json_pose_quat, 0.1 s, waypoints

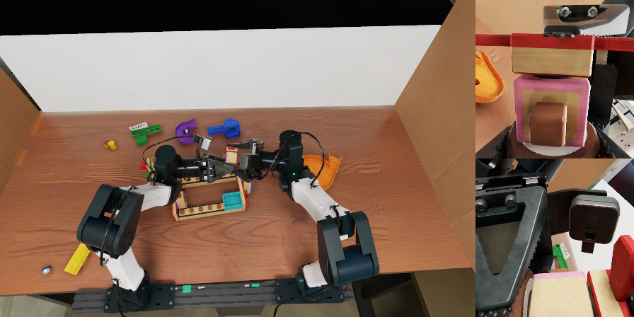R 330 -34 263, 28 95 -12, 68 -10 73, 71. L 315 -28 240, 1 -100 4, -72 2 69, 51. Camera -150 -30 964, 56 -2 -83, -4 -100 0
{"right": {"position": [0.330, -0.034, 0.263], "rotation": [0.153, -0.369, -0.653, -0.644], "gripper": 0.071}, "left": {"position": [0.315, -0.028, 0.240], "rotation": [0.662, 0.639, -0.269, 0.287], "gripper": 0.051}}

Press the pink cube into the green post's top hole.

{"right": {"position": [0.334, -0.035, 0.262], "rotation": [0.149, -0.375, -0.651, -0.643], "gripper": 0.030}, "left": {"rotation": [0.661, 0.639, -0.265, 0.291], "gripper": 0.010}}
